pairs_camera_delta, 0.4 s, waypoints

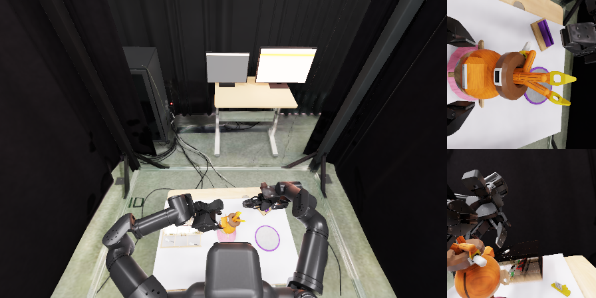R 119 304 1061, -99 11 -11, 3 82 57, 0. L -15 399 1060, 62 51 59, 7 72 -69, 75. Camera 1211, 2 -68 -73

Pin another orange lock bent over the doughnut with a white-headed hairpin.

R: position x=+0 y=+0 z=+0 | L: position x=-19 y=-17 z=-19 rotation rx=+0.1 ry=-0.1 rz=-0.1 grip=+1
